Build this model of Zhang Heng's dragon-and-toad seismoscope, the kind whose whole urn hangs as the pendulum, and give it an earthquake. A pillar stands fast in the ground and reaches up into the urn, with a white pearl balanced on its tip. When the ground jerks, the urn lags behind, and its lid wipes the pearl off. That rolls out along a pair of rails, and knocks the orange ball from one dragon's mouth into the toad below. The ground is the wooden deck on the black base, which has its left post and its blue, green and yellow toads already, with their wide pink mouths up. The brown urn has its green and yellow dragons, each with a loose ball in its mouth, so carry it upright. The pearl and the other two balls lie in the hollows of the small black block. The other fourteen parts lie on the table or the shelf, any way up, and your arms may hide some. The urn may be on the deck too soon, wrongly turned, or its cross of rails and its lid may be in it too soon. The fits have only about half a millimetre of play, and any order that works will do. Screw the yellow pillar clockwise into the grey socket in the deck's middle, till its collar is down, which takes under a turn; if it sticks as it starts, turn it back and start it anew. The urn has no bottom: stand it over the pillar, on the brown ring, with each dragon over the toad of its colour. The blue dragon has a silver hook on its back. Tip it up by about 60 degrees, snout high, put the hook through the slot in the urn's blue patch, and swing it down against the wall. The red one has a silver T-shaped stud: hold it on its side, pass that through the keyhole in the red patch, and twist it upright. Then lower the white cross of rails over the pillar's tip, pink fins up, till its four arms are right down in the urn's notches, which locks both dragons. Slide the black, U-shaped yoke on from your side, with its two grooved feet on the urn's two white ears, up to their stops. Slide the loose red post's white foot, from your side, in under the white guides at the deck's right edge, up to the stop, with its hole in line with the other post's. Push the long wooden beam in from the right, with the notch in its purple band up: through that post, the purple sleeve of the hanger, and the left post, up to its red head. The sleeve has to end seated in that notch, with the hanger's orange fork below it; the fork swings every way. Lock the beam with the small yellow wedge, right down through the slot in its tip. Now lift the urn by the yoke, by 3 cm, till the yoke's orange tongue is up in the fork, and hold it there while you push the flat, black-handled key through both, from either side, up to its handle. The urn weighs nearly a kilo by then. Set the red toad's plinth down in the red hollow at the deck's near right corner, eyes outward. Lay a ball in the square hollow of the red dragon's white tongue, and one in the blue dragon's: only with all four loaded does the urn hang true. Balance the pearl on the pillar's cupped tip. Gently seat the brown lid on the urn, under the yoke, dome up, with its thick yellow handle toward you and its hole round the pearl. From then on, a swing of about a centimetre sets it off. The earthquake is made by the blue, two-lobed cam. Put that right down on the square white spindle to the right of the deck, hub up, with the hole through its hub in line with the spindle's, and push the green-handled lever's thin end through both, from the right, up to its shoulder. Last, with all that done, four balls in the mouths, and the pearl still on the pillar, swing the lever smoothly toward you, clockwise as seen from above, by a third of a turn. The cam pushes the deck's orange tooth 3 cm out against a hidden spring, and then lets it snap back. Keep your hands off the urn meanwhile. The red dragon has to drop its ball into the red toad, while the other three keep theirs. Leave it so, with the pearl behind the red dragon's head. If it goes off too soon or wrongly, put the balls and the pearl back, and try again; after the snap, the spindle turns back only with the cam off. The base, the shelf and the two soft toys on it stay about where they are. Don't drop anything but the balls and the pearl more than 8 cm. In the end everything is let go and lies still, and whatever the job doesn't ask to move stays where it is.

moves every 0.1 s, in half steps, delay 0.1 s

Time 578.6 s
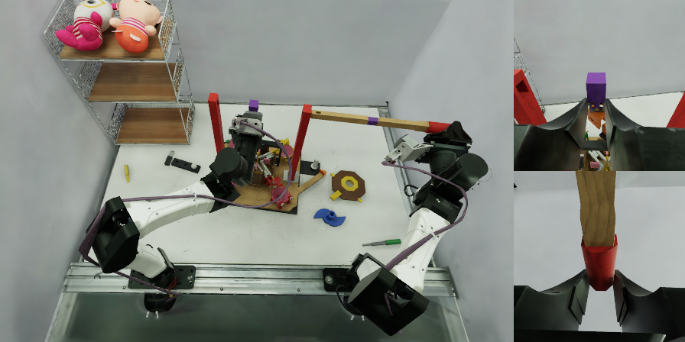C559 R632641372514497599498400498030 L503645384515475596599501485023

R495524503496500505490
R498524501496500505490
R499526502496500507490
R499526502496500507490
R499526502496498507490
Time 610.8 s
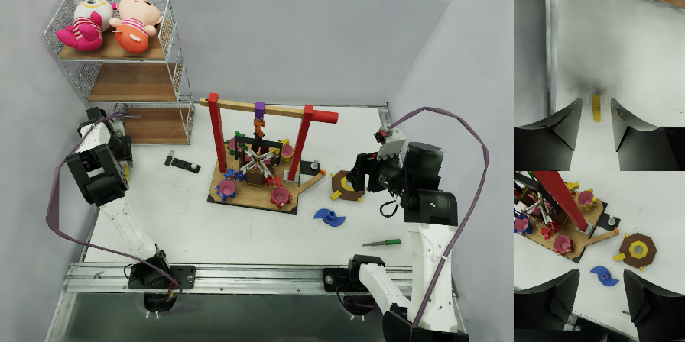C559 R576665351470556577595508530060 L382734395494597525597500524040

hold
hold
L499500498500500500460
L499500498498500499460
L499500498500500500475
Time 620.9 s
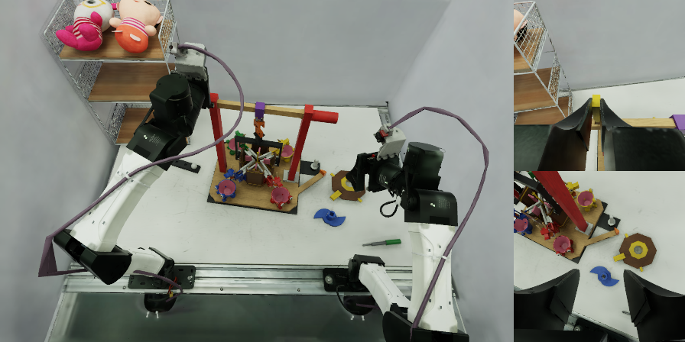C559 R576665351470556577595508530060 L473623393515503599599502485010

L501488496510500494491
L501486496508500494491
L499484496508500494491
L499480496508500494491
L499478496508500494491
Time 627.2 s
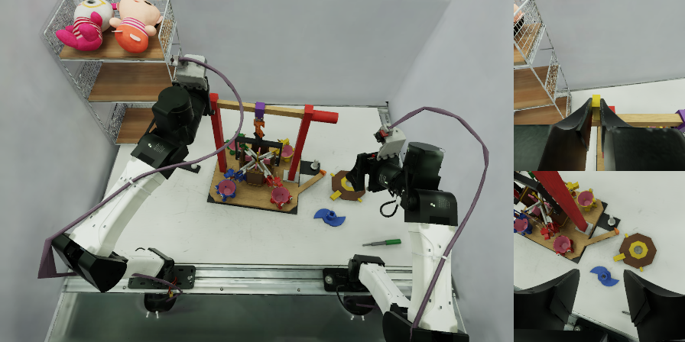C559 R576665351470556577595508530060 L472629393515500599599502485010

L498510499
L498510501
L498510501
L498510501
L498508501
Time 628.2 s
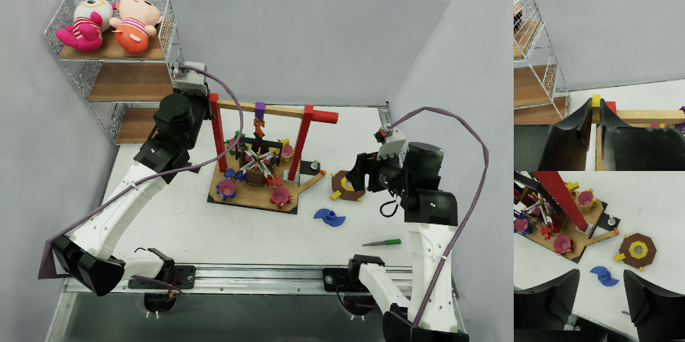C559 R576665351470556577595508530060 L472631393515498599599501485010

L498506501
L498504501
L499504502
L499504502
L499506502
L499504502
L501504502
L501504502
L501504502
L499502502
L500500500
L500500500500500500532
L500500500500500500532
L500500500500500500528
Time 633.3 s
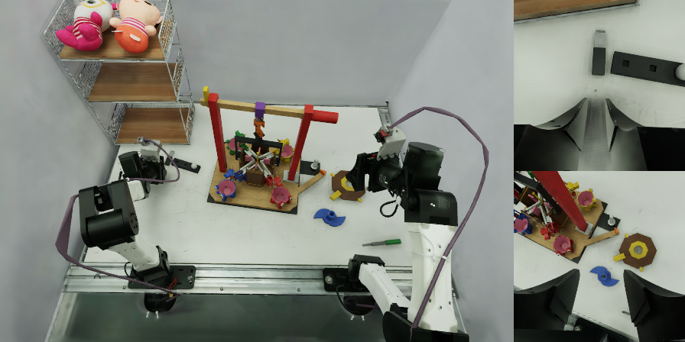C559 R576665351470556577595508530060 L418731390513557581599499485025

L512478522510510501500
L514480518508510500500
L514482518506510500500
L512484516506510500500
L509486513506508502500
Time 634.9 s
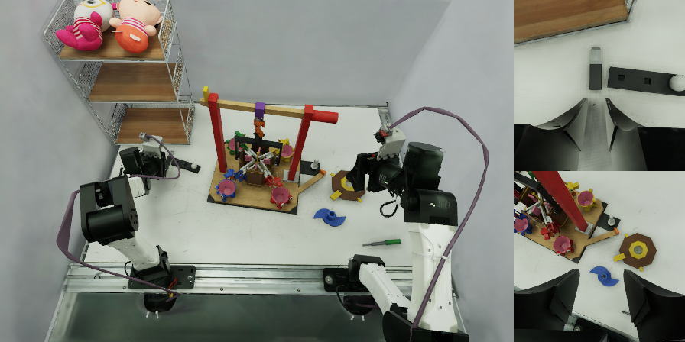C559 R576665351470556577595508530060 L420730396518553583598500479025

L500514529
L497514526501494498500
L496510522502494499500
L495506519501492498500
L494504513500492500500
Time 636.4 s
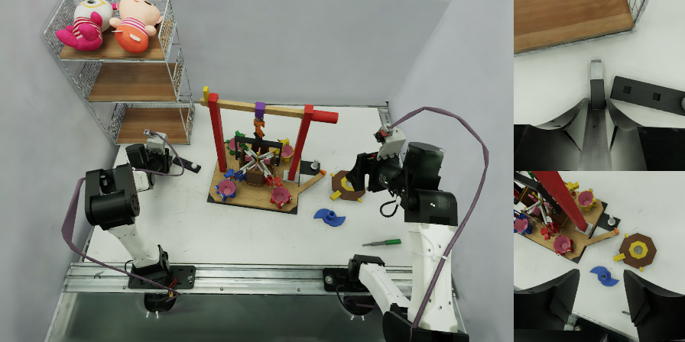C559 R576665351470556577595508530060 L420734402517553583598500480025

hold
hold
hold
L502500499500502500476
L501500498500502500476
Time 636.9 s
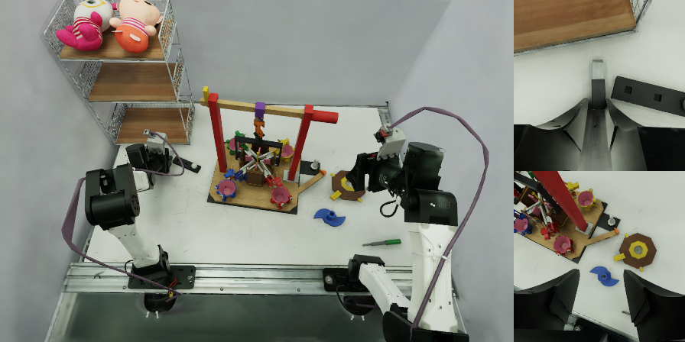C559 R576665351470556577595508530060 L420734402516553583598500481017

L501500498500502500484
L501500498500502500484
L501500498500502500484
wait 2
L501498498
L501498496498500499490
L502490494
L502480492496500499490
L499460483
L499442475494500498490
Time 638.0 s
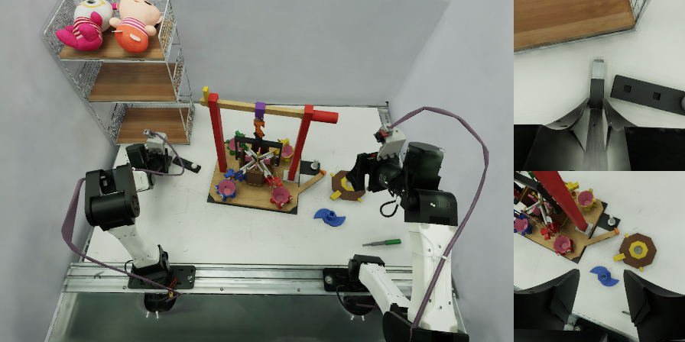C559 R576665351470556577595508530060 L421733400517555582598499481017

L497420472500500500490
L498408470
L494424476501500502490
L491444479499500502490
L492474485
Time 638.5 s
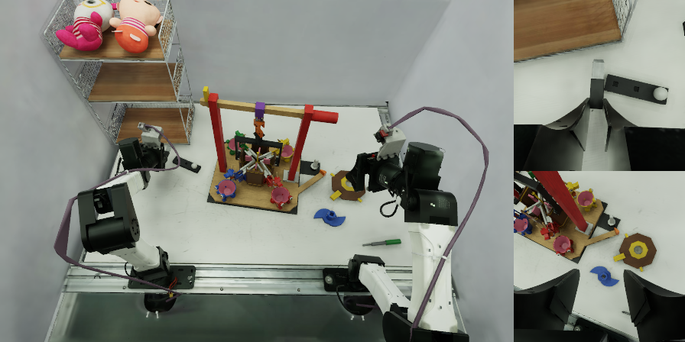C559 R576665351470556577595508530060 L421717397517552584598500480017

L493496488
L493500494
L492496498
L492492500
L491492502
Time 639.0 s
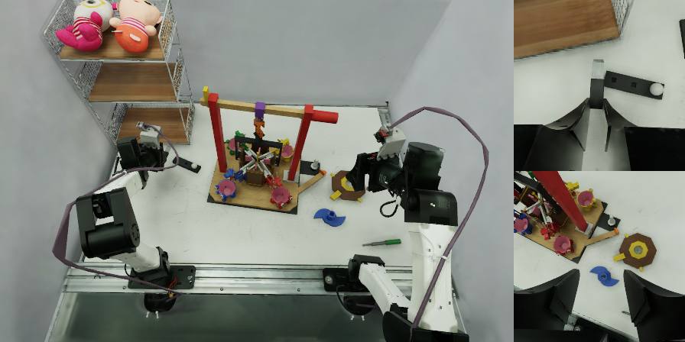C559 R576665351470556577595508530060 L421718395517554582598499480017

L491490502
L495490503
L498492501
L500496500
hold
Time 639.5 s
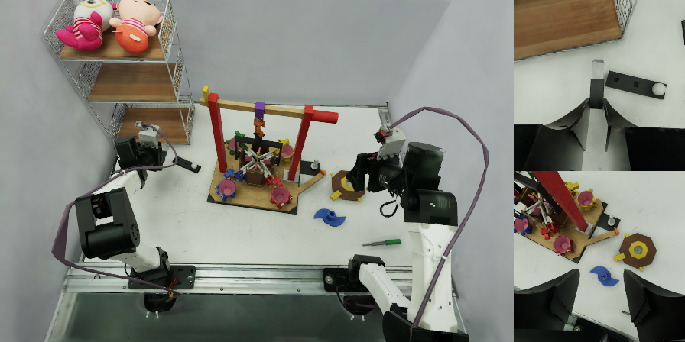C559 R576665351470556577595508530060 L420717396517554582598500480017

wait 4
R498496514505500495500 L509496496498502499490
R496492528513502491500 L519494493496504499490
R472484554529498485480 L544470485494512498490
R445478576545494481480 L566446479492520498490
R401468578558490487485 L594412468494528498490
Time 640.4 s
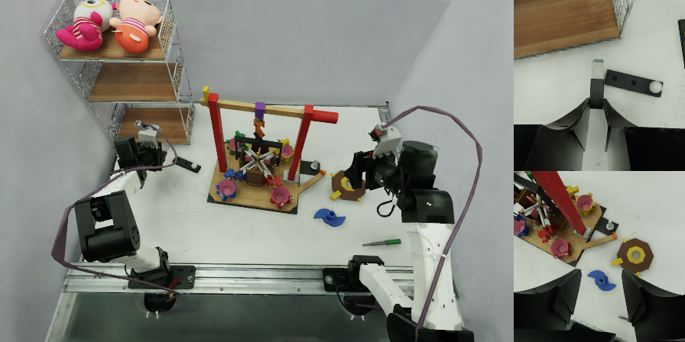C559 R571666356469553579593501536041 L423713394519555581598499478017

R374454572568492494500 L614394457494534498490
R352436548571492514500 L618394436492536498490
R344424531571492528500 L616404419488536497490
R351430529562494546500 L606420397484536498490
R353440533553490556500 L599428385482536499490
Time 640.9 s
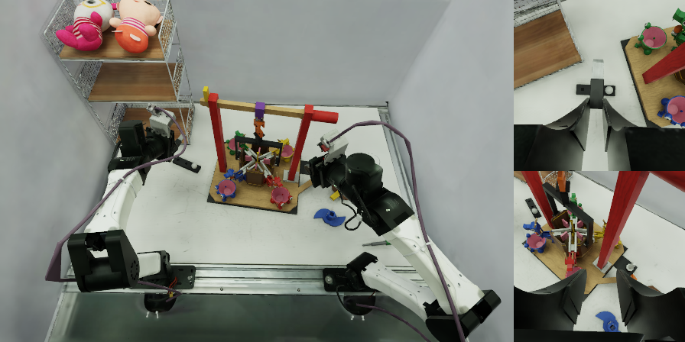C559 R539665360451526583584487553040 L443686386536550579590502457017

R374480558539492555500 L590434374481534501490
R386510572528490549500 L583434368483534501490
R414528576519494536500 L583440390485534500490
R431524568515494529500 L584442416485532500490
R455484550516496525500 L604452469487532501490
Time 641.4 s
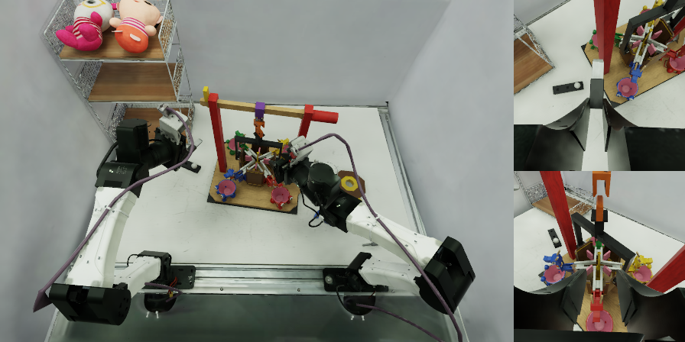C559 R519679372444511582582496557040 L460665366553548570579503438017

R468462539516498523500 L621462511485532502490
R485458523512500518500 L629484543485526502490
R492456514510500515500 L625498556484520504490
R495458509509500513500 L597518548484510504490
R495462509507500510500 L572508533491504502490
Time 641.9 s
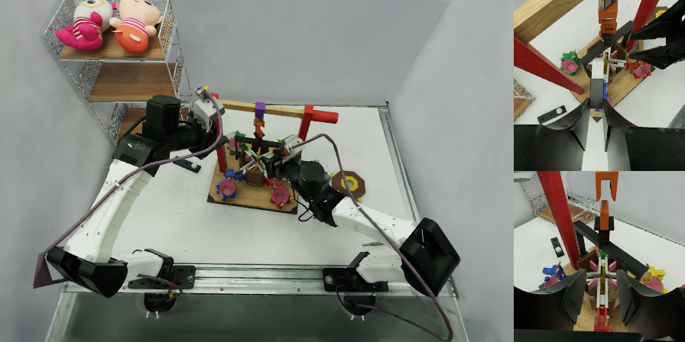C559 R515679375443505582582499558040 L485658370567551553562501421017

R497466510506500510500 L538506521
R497468510506500508500 L520508516496494501490
R498470508506500508500 L512512516496494501490
R497480503505500505500 L510514515496494501490
R498492501 L511514513496496501490
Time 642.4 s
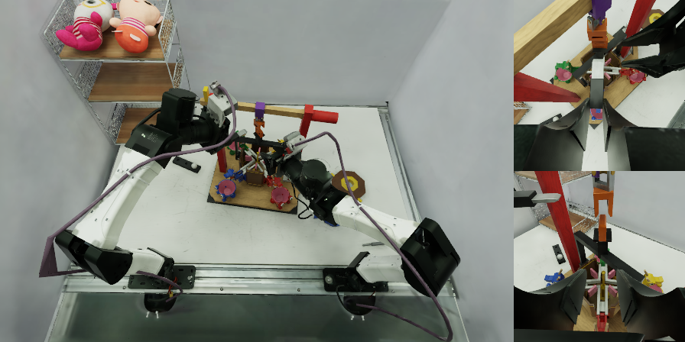C559 R515674376443500582582500557040 L488657371568551552561500421017

L511514513496496501490
L511512513
L507508510
L503500505
L501494502
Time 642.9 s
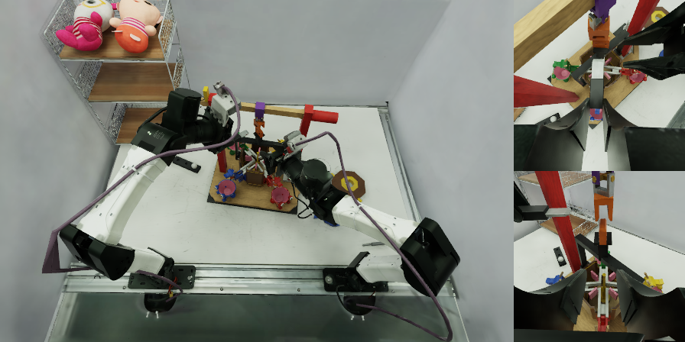C559 R515674377443499582582500557040 L489659373567553552562499422017

L500494500
L501496498
L499496498
L499498498
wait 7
R497500503
R496500507
R488500521
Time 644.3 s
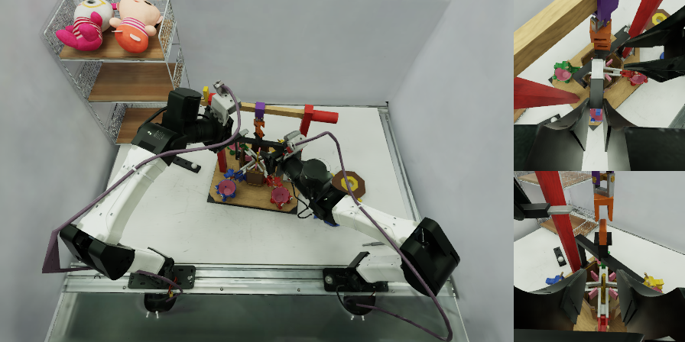C559 R514674377443499582582500558040 L489659373567553553563499422017

R481500532
R475502545
R472500548
R474498542
R478492535
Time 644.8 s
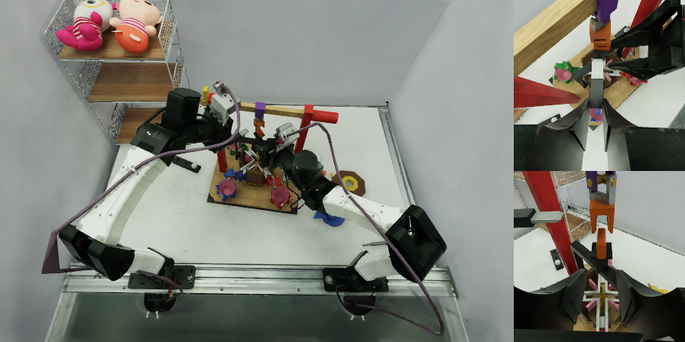C559 R509676385443502582582500557040 L489658373567552553563499422017

R485488523
R492488514
R498488508
R499488504
R501490504
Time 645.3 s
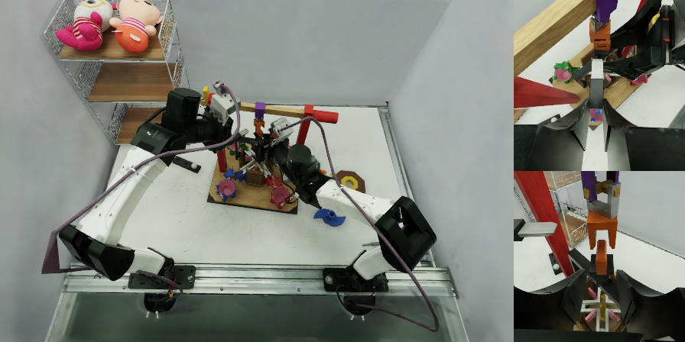C559 R507676388442502582582500558040 L489658373567552553562499422017

R501490502
R501490502
R501492502
R499494502
hold
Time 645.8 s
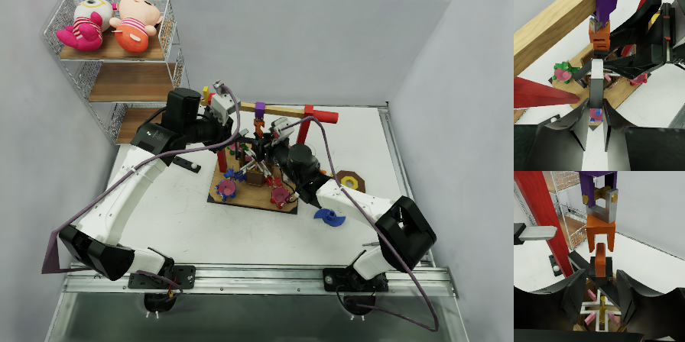C559 R507675388443500582582500557040 L489658373567552553562499422017

hold
hold
hold
hold
R500502500501500498460
R501502498501500498460
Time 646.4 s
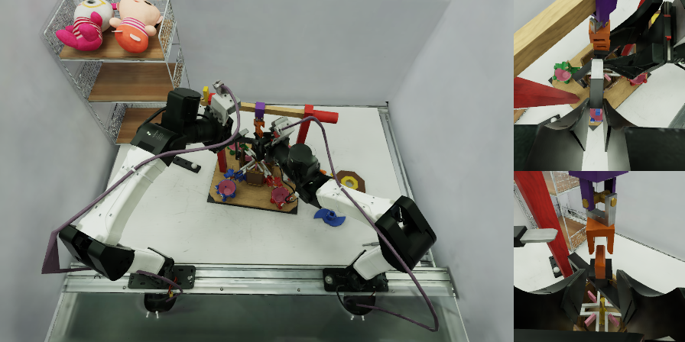C559 R507674388443500582582500557027 L489658373567552553562499422017

R501502498500500500473
R501502498500500500475
R501502498500500500475
R501502498500500500475
R501502498
hold
R500500500
hold
R500496500
R500492500
R500486500
R500482500
R500478500501500502490
R500472500
R501472498
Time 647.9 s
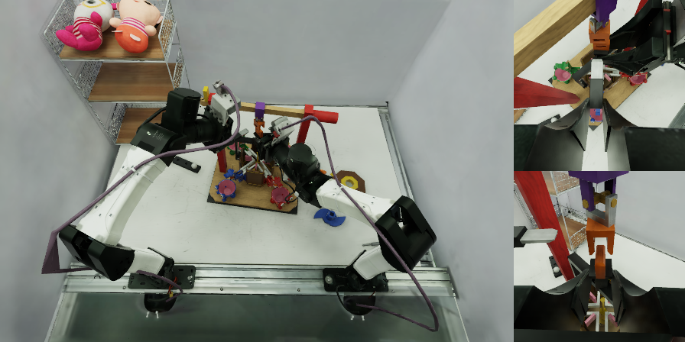C559 R507674388443500582582500557026 L489658373567552553562499422017

R501470498
R501470498
R501470498
R501470498
R502470499
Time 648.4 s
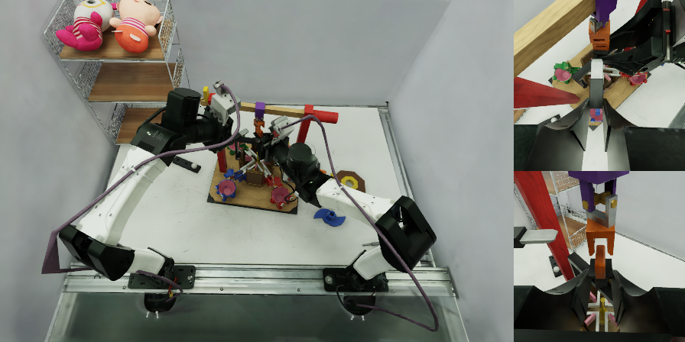C559 R507674388443501582582500557026 L489658373567552553562499422017

R501470498505500505490
R502470499505500505490
R502470499507500506490
R501472498507500506490
R500472500507500506490
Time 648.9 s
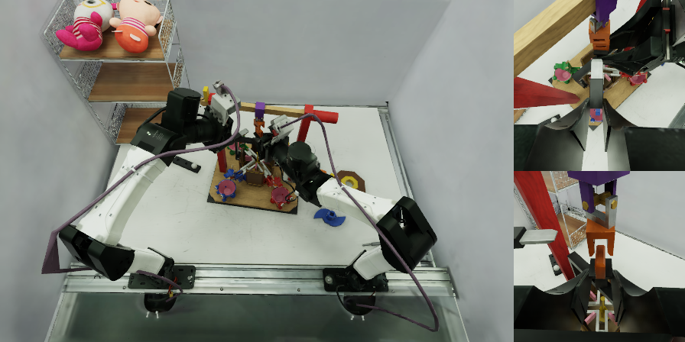C559 R507674388443502582582500557026 L489658373567552553562499422017

R500472500507500506490
R500472500507500506490
R500474500507500506490
R500474500507500506490
R500474500507500506490
R500474500507500506490
R500474500507500506490
R500474500507500506490
R499476502507500506490
R499476502507500506490
R499476502507500506490
R499476502507500506490
R499476502507500506490
R499478502507500506490
R499478502507500506490
R499478502507500506490
R498478499507500506490
R498478501507500506490
R499480502505500505490
R498482501505500505490
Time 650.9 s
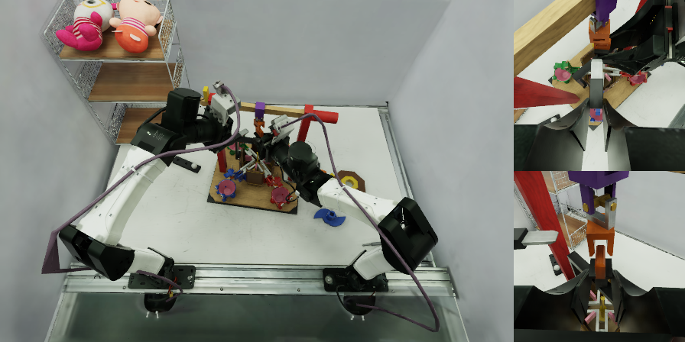C559 R507674388443502582582500557026 L489658373567552553562499422017

R498482501505500504490
R498482501505500504490
R498482501505500504490
R499484502505500504490
R499486502505500504490
R500486500505500504490
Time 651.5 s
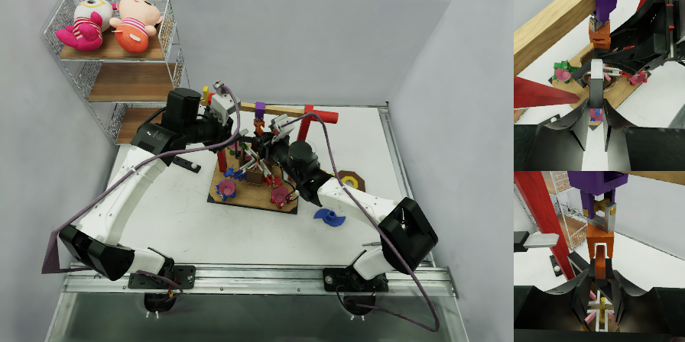C559 R507673388443502582582501557026 L489658373567552553562499422017

R499488502505500504490
R499488502505500504490
R499488502505500504490
R499488502505500504490
R499488502
R498488501
R498488501
R498488501503496503490
R495488503504494501490
R495488505504494501490
R495486505504494501490
R495484505504494501490
R495484505506496502490
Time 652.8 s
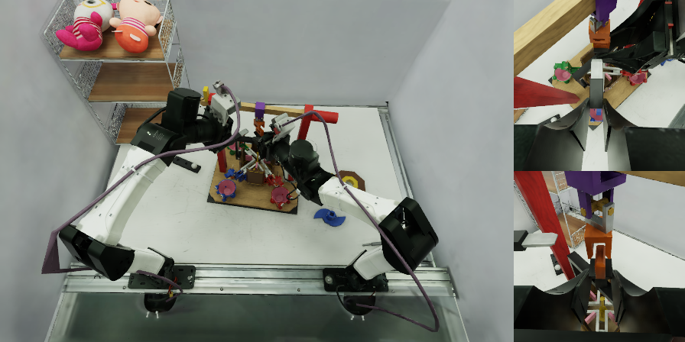C559 R507673388441503580580501559026 L489658373567552553562499422017

R495486505506498502490
R495488505
R495488505
R495488505
R495490503
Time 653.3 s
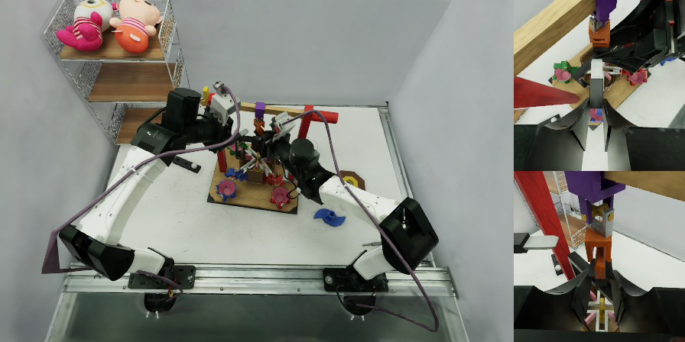C559 R507672389440502580580500560026 L489658373567552553562499422017

R495494503
R497496503
R497496503
R497496503
R497496503
R497496503
R497496503
R497496503
R498494501
R498490501
